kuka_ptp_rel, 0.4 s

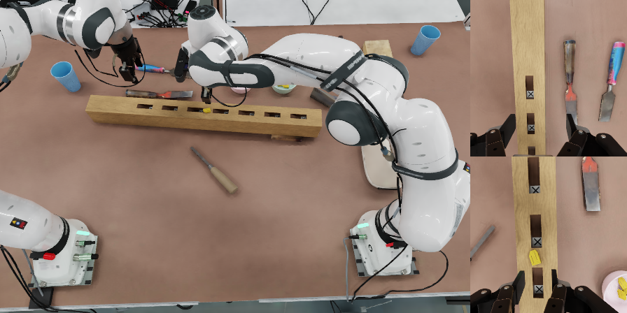R joints 49 42 2 -75 2 116 -34, 470 46 167, -2 3 -100, 99 -11 -2, 38. L joints -21 7 -4 -119 -1 128 -107, 524 288 235, 2 -3 -100, 99 -12 3, 70. Camera -200 -24 1073, 43 -2 -90, -3 -100 1

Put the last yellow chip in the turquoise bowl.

R: PTP_REL {A1 1.02, A2 0.92, A3 -0.10, A4 1.64, A5 -0.31, A6 -0.58, A7 0.90}
R: GRIP(38.3)
L: PTP_REL {A1 0.30, A2 -1.09, A3 0.51, A4 -0.65, A5 0.55, A6 -1.49, A7 0.38}
L: GRIP(69.5)
